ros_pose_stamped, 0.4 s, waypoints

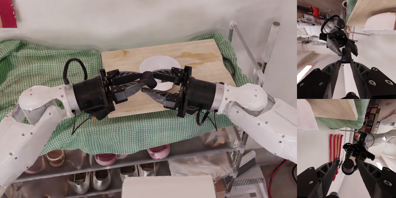R 476 18 442, 17 97 17, -97 19 -12, 46. L 472 45 462, 25 -96 15, 96 23 -13, 29. Camera -159 28 1083, 67 0 -74, -1 -100 -1
right_pose: {position: {x: 0.4759, y: 0.0181, z: 0.4416}, orientation: {x: -0.442, y: 0.467, z: 0.457, w: 0.615}}
right_gripper: {position: 0.0457}
left_pose: {position: {x: 0.4723, y: 0.0448, z: 0.4625}, orientation: {x: 0.364, y: 0.543, z: -0.500, w: 0.568}}
left_gripper: {position: 0.0288}

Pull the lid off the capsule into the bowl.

right_pose: {position: {x: 0.4759, y: 0.0161, z: 0.4476}, orientation: {x: -0.487, y: 0.546, z: 0.414, w: 0.541}}
right_gripper: {position: 0.0462}
left_pose: {position: {x: 0.4743, y: 0.0407, z: 0.4685}, orientation: {x: 0.433, y: 0.595, z: -0.438, w: 0.516}}
left_gripper: {position: 0.0000}
